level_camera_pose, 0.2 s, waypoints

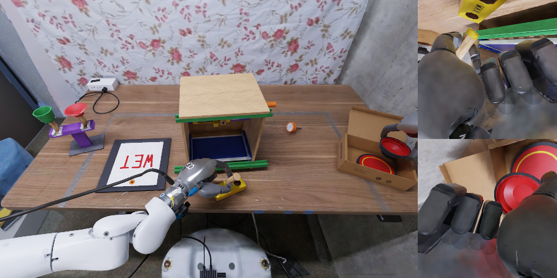R 613 487 404, 41 91 2, 13 -3 -99, 82, tips -70 -118 229, -70 -222 228, -20 -142 134, -1 -145 130, 17 -145 120. L 59 527 309, 61 78 13, 1 -17 99, 14, tips -71 155 213, -73 180 215, -35 150 115, -16 152 116, 7 157 113. Camera 609, -1 74 68, 100 1 0
R653622351541591502513497401082t500500500i500500500m500500500r500500500l500500500 L515632327561578513501483599014t500500500i500500500m500500500r500500500l500500500

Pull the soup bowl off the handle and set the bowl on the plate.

R653622351541591502513496401039 L511635327570571505496497600000
